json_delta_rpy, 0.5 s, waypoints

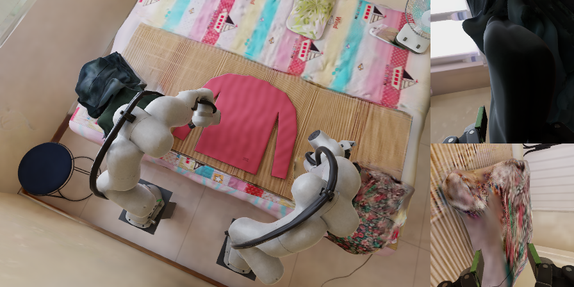R 516 -673 97, -15 -85 -50, -9 -50 86, 63. L 411 401 187, -27 96 -7, 1 -7 -100, 50. Camera 70 -92 1338, 25 11 -96, 38 -92 -1

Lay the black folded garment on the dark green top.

{"right": {"position": {"x": 0.1, "y": 0.0, "z": -0.1}, "grip": 0.71}, "left": {"position": {"x": 4.1, "y": -14.0, "z": 0.3}, "rotation": {"roll": -13.7, "pitch": -3.6, "yaw": 0.4}, "grip": 0.93}}
